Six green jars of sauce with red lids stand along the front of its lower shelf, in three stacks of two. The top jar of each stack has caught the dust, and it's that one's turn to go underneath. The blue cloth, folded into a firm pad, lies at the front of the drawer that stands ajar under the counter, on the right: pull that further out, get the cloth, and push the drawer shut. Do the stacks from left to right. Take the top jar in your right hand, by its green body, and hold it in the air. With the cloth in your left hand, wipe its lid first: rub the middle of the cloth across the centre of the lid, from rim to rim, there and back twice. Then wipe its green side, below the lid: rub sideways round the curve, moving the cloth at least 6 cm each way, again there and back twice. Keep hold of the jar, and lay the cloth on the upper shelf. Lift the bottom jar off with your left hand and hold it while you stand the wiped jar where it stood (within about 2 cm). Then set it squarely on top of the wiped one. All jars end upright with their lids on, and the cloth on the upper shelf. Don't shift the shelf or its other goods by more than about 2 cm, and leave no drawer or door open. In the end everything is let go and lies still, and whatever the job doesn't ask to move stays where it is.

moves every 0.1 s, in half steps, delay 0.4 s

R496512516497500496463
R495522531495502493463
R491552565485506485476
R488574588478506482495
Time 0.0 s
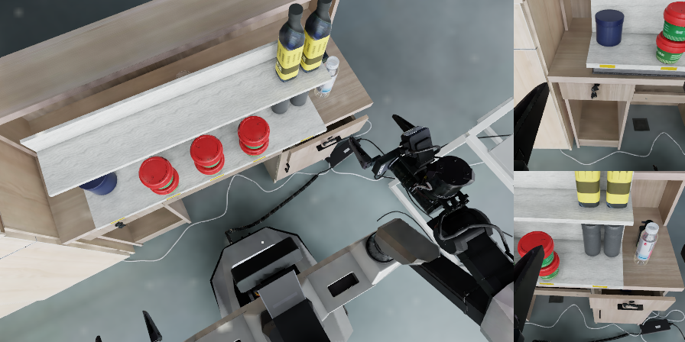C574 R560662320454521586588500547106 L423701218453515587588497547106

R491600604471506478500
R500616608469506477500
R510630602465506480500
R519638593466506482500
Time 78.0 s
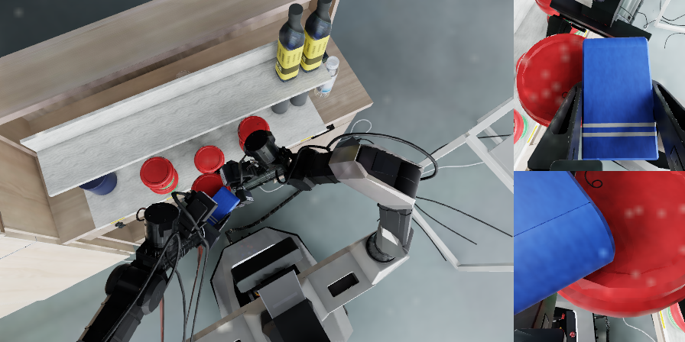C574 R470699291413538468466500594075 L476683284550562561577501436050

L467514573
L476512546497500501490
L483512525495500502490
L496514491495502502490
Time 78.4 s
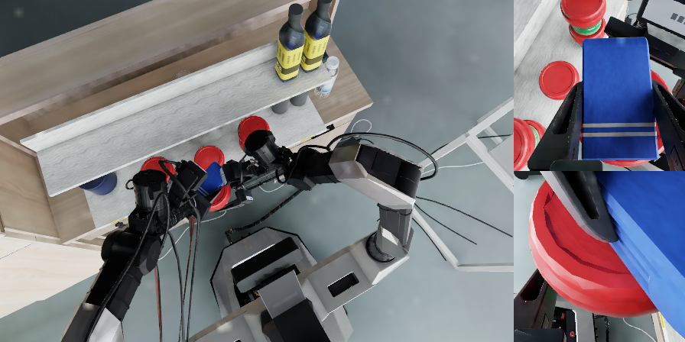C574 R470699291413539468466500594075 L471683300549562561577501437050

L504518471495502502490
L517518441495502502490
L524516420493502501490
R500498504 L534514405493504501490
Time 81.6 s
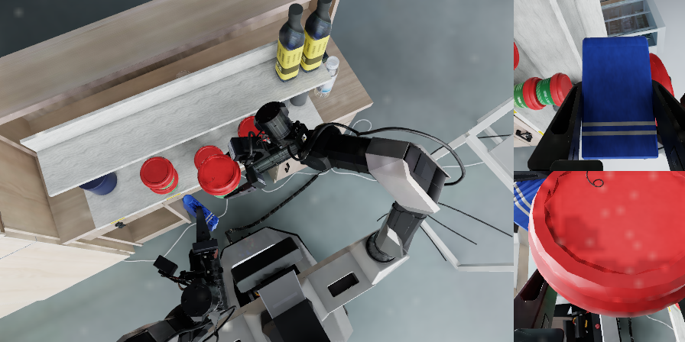C574 R478678295415538463467515593075 L469679279472505596508401507050

hold
hold
hold
hold
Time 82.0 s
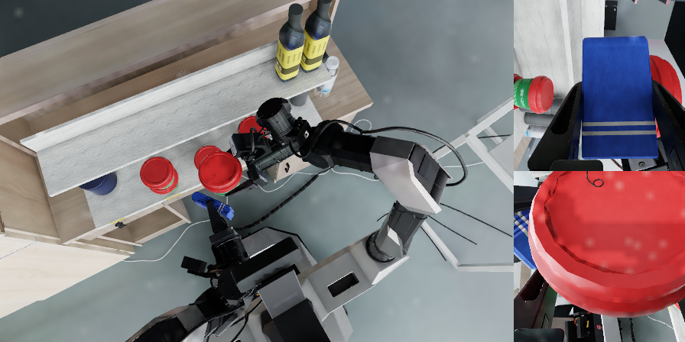C574 R478677295415538463467516593075 L473679282456509590490401505050

L507504513499496502490
L515508528499492502490
L513508532500494500490
L507506526
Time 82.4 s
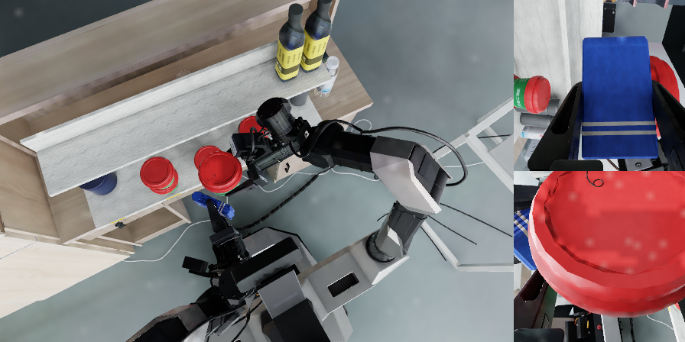C574 R478677295415538463467516593075 L473678282456509590490401504050

L490504515500508500490
L477500509501518498490
R499500493 L468502510499538497490
R500498491 L461502514501550494490
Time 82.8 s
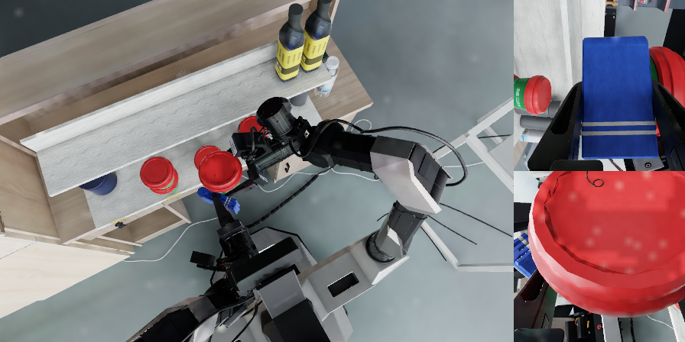C574 R479677296415538464468516593075 L476680285454509588491401505050

R501498489 L461502518502554492490
R500498491 L464502522503552490490
R501500494 L471504525502552492490
R501500494 L476506528504554493490
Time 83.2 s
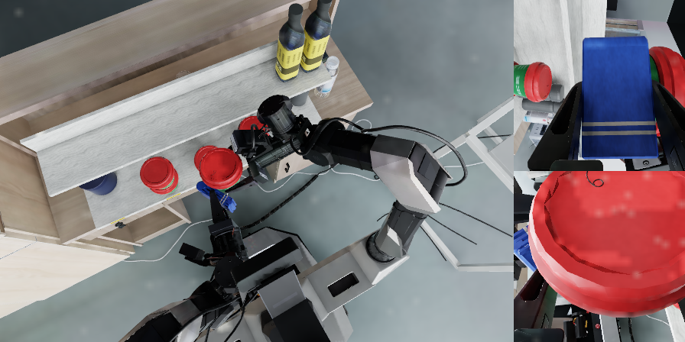C574 R479677297415539465469516594075 L473680288478509597489401507050

R500500496 L480504530504554493490
L486506531504556493490
L491502534505556491490
L498504535503558490490
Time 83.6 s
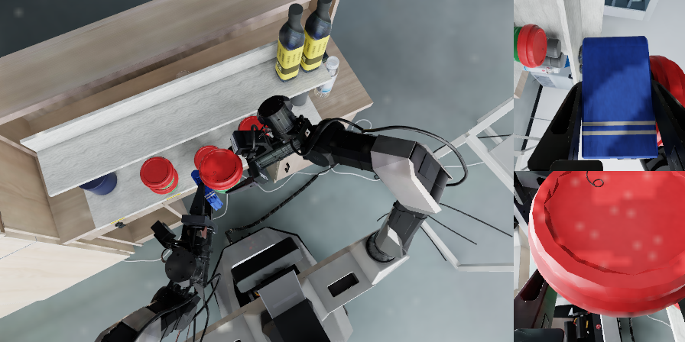C574 R479677296415538464468516593075 L469680292517507598485402509050

L503504533504560493490
R498502504 L508502531505560491490
R497502505 L513502527505560491490
R499504506 L517502523505560491490
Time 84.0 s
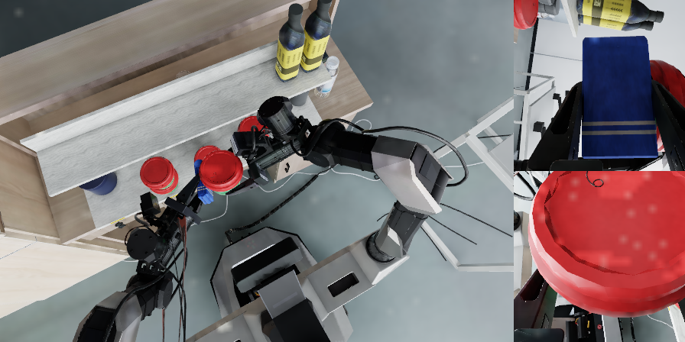C574 R479677296415538463467516593075 L468681297556502583484402513050

R499502506 L520500510504548493490
R499502506 L520498501502536496490
R499500506 L514496487500510500490
R499500506 L511494474499490502490
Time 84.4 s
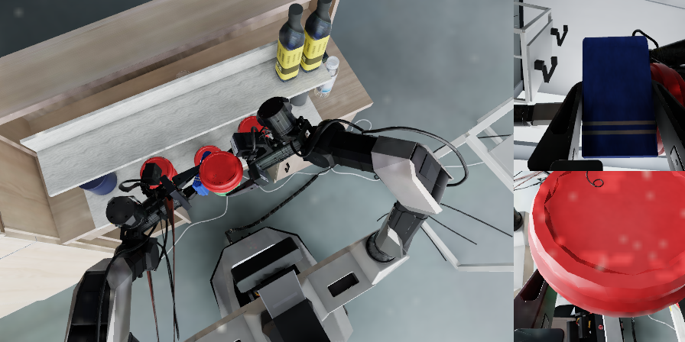C574 R479677295415538462466517593075 L470681302585496553484403518050

R499500506 L510492463499468506490
R501498507 L512490456500458509490
R500498504 L517488455500454509490
R500498504 L523488456500454509490
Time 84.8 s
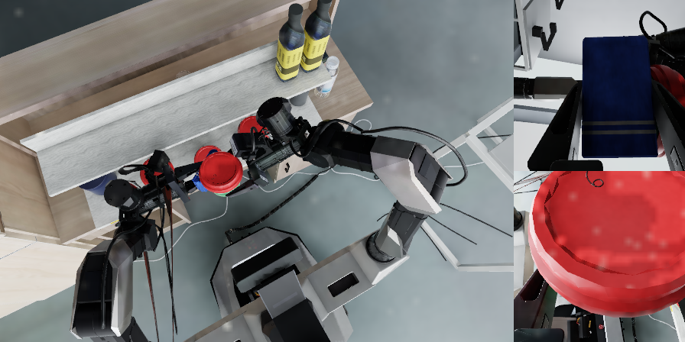C574 R479677295416538462466517592075 L470683302588496548484404521050

R500500504 L531486458501456507490
R500500504 L538486457503458508490
L544486460503460508490
L547486461501460507490
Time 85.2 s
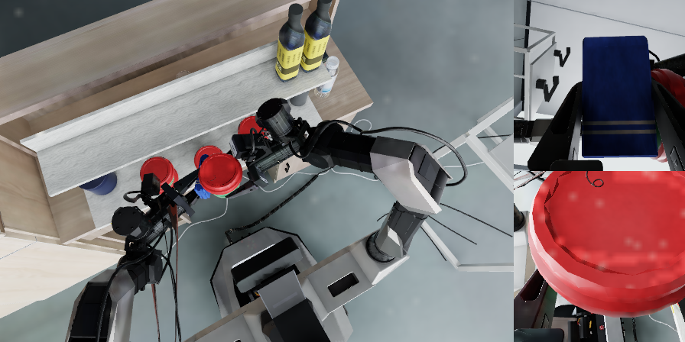C574 R479677294416538461465517592075 L468683298561504579484403517050

L551486468501460507490
R498500495 L551488472501458507490
R499500493 L550488479501456507490
R499502493 L549492485501454507490
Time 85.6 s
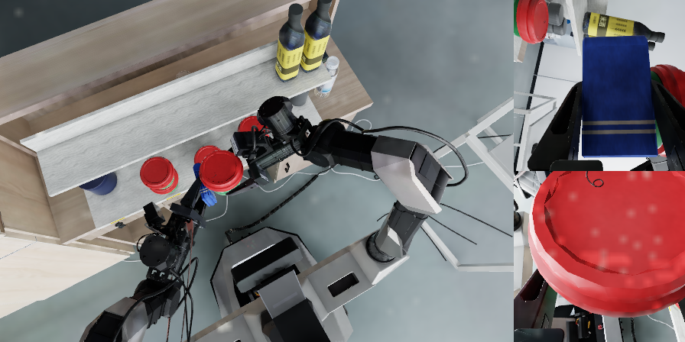C574 R479677296415538463467516593075 L468682293524508597485402512050

R500504491 L544496489498452508490
R500502491 L540498492498450508490
R500500491 L531498493499462506490
R502502492 L520500497498474504490
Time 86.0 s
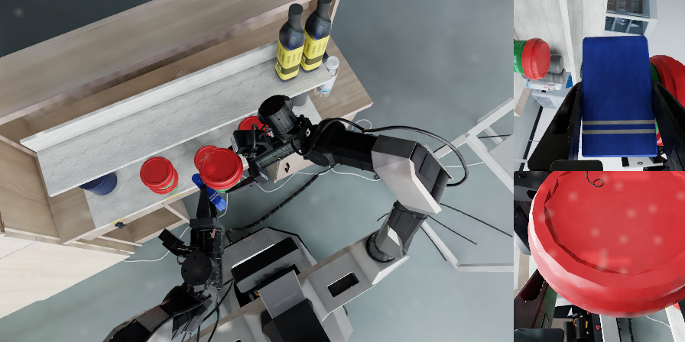C574 R479677297415538465468516594075 L471680289483509598487401507050

R501500494 L499500502499500502490
R502500496 L485500503501518498490
R500498496 L477502510502542496490
R500498496 L468502513503552495490
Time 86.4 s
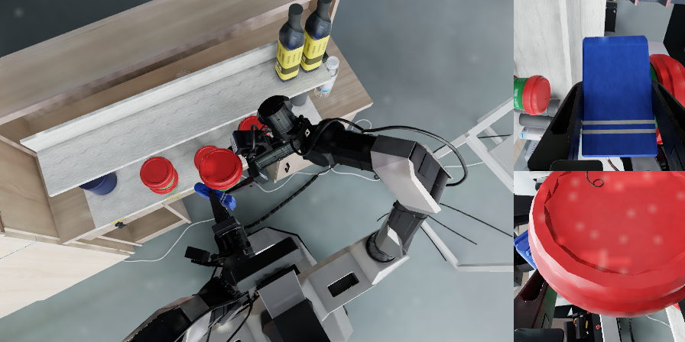C574 R479677296415538464468516593075 L474680286453509588490401505050

R501498494 L465502520502556492490
R502500492 L466502523502552492490
R501500494 L473504526504554493490
R501500494 L478504529505556491490
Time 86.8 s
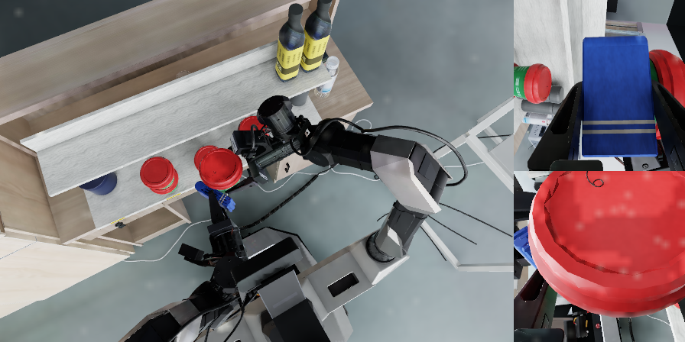C574 R479677297415539465469516594075 L473680288477509597489401506050

R500500496 L482506531502554492490
L486502531502556492490
L494500533505558491490
L498502535505558491490
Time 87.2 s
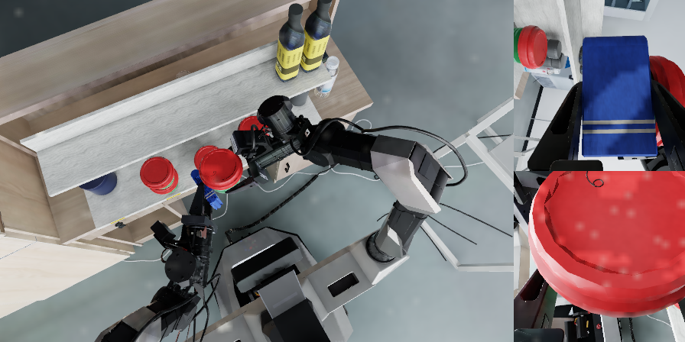C574 R479677296415538464468517593075 L468681292517507598486401509050

R500502504 L505504534505558491490
R499500506 L510502532505560491490
R499500506 L516502526505562491490
R499500506 L518502521506562492490
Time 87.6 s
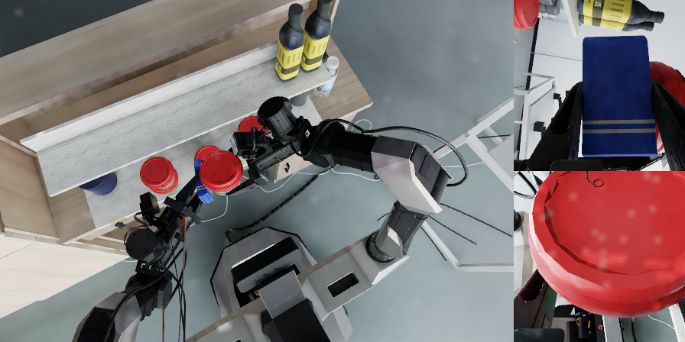C574 R479677295415538463467517593075 L467681297556503583484402514050

R498500508 L520500510505550494490
R498500508 L521498499502536496490
R499500506 L515496485498510499490
R499498506 L514492473499490502490
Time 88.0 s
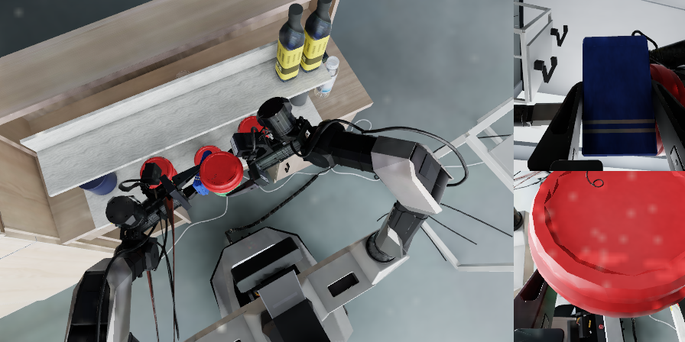C574 R479677295416538462466517593075 L469681302585496553484403518050

R499498506 L512492464499468506490
R499498506 L513490457500458509490
R500498504 L520490454500454509490
R500500504 L524488454501456507490
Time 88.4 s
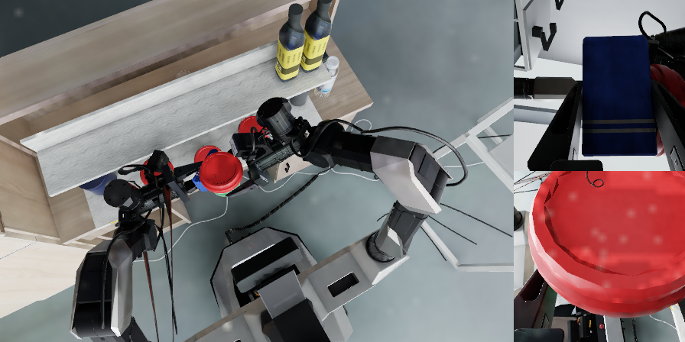C574 R479677295416538462466517592075 L470683302587496548484404521050

R500500504 L532488456501458507490
R500502504 L538486457502458510490
L545486458502460510490
L550486461501460507490
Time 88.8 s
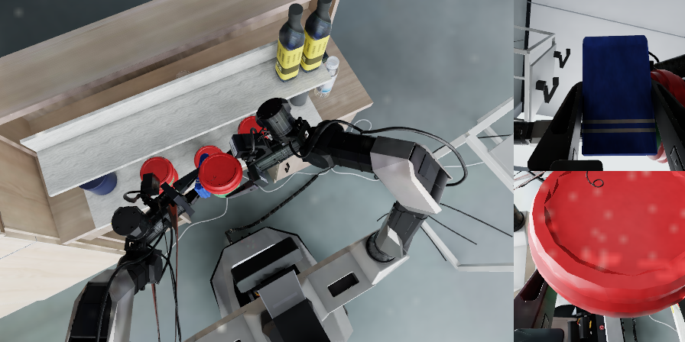C574 R479677294416538461465517592075 L468683298561503579483403517050

L551486468501460507490
R500502496 L552488473501460507490
R499500493 L552486478501458507490
R501502494 L553490485501456507490
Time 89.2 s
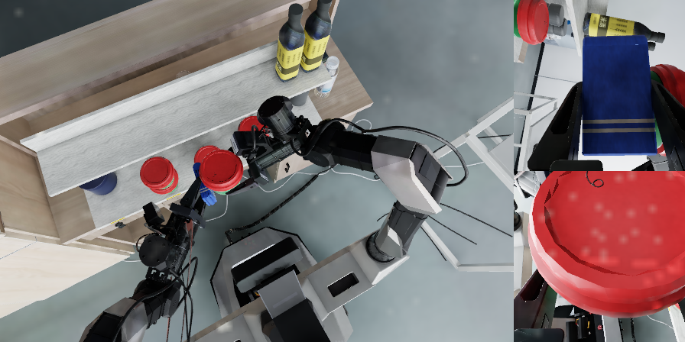C574 R479677296415538463467516593075 L468682293523508597485402512050

R501502494 L549494487501454507490
R501502494 L545498492499452506490
R501500494 L537500494499464506490
R501500494 L528500499500476504490
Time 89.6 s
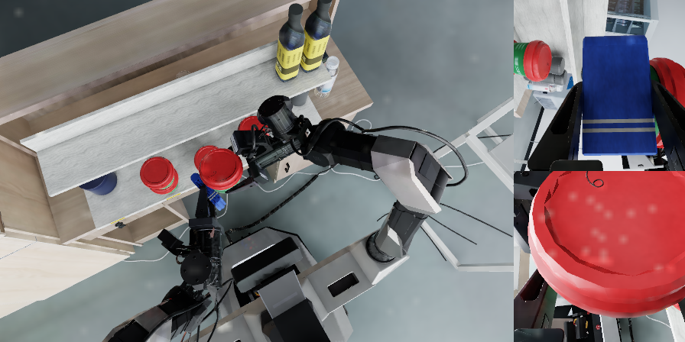C574 R479677297415538465468516594075 L471680289483510598488401507050

R501498494 L514498491499490502490
R501498494 L503498481499498502490
R502498496 L496496478500506500490
L490496477501508498490
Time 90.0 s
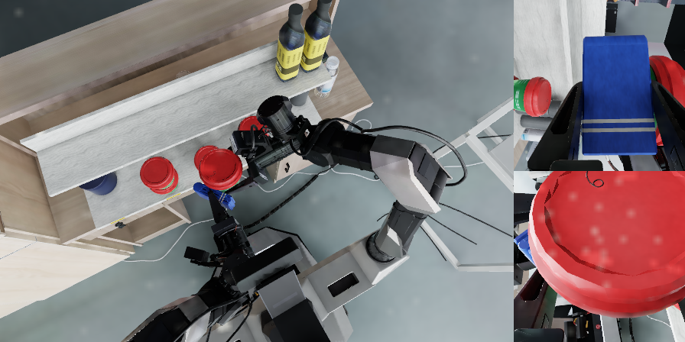C574 R478677297415538464468516593075 L474680286452509588490401505050

R503500506 L490494486
R503500506 L494496495
R502498505
R500498504
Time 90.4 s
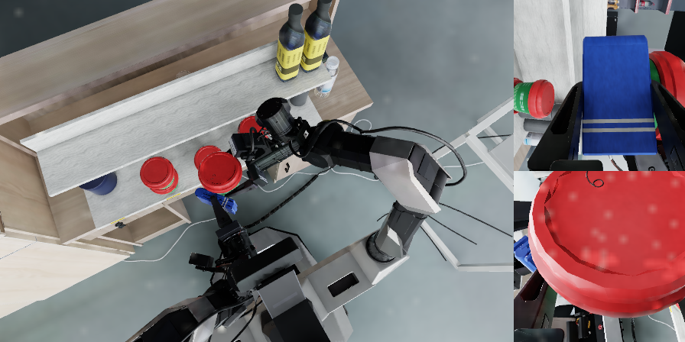C574 R478677295415538462466517593075 L474680283454509588491401506050

hold
L484496492496506507490
L465492484490510515490
L431486484478516529490
L408482490471522539490
R511506506501510498490 L389482510464524547490
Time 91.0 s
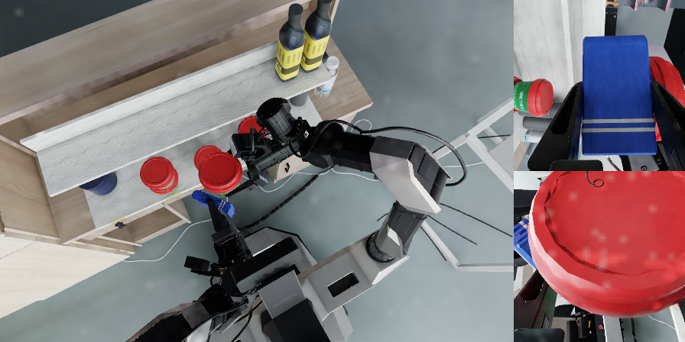C574 R478677295416538462466517593075 L473680282456509589492401507050

R519514512503520499490 L388484525462528550490
R537526519505536498490 L386490542462526552490
R550536526505548498490 L385492548462524550490
R564542529507560499490 L386504567462524550490
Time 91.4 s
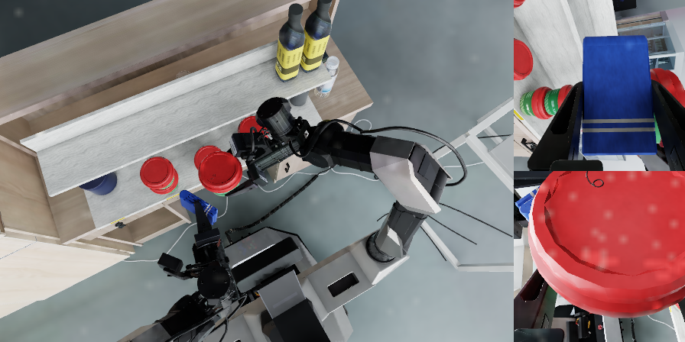C574 R479677295415538464468517593075 L461678281470518594522406525050

R572544531509564500490 L387512583463524553490
R576546528512564499490 L393528602462524550490
R574546527510566498490 L398540609462524548490
R572548526510566498490 L402542614464524547490
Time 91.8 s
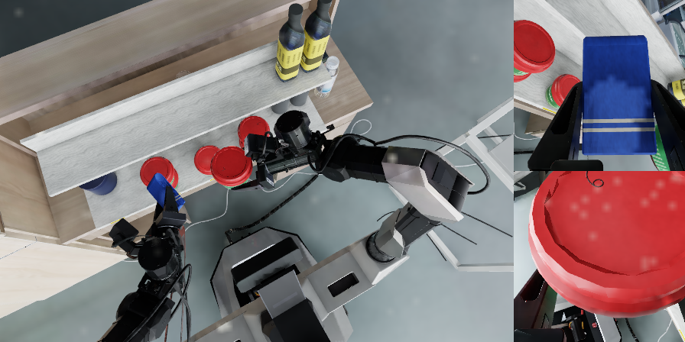C574 R487685303409541497502513599075 L442678290483535592563432538049

R568550524510564498490 L404542615464524547490
R560550523508556497490 L417542603469522542490
R553550519506552497490 L428542591473520535490
R538542513504538497490 L455540556485510519490
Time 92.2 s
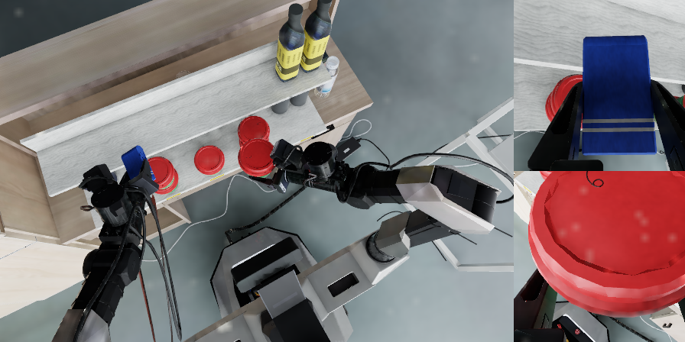C574 R502694312420541544550505587075 L424685310485553584589470534049

R525534508502524496490 L476538528496502507490
R512520504502512496490 L491536504
R504510500501506498490 L495530502
R501506498 L496520498
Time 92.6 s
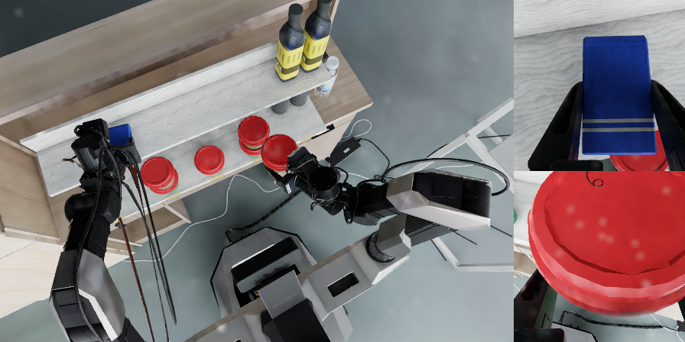C574 R513701317442538572578500563075 L412694326482564575597499524049

R503504499 L496508500
R502504501 L495504497
L495502497
L496502498
